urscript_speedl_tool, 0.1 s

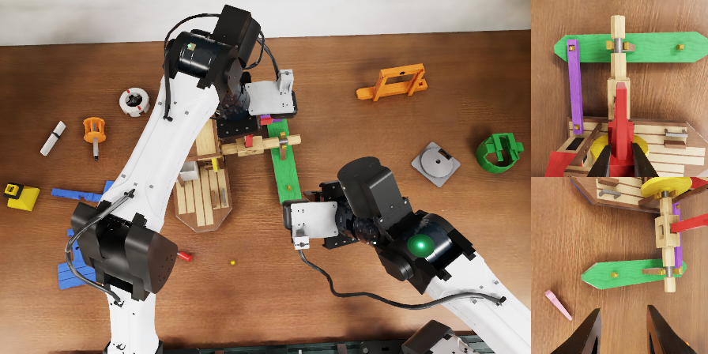R 81 705 238, -45 77 46, -8 -55 83, 26. L -28 687 383, 23 96 17, 15 14 -98, 11. Camera 914, 0 93 37, 100 0 0

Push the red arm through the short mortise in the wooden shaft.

speedl(in_tool([0.000, -0.003, 0.003, 0.00, 0.00, 0.00]), a=5) # right
rq_move(183) # right
speedl(in_tool([-0.002, 0.000, 0.004, 0.00, 0.00, 0.00]), a=5) # left
rq_move(255) # left
